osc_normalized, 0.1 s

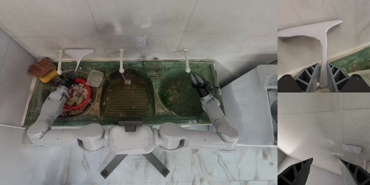R 386 -404 288, 71 55 44, 36 25 -90, 41. L 504 440 131, 93 -32 -16, -35 -92 -17, 13. Camera -31 -30 1205, 32 -1 -95, -2 -100 1

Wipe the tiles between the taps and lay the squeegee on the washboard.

[0.000, 0.000, 0.000, 0.000, 0.000, 0.000, -0.01, -0.005, -0.005, -0.104, 0.012, 0.039, 0.000, 1.00]
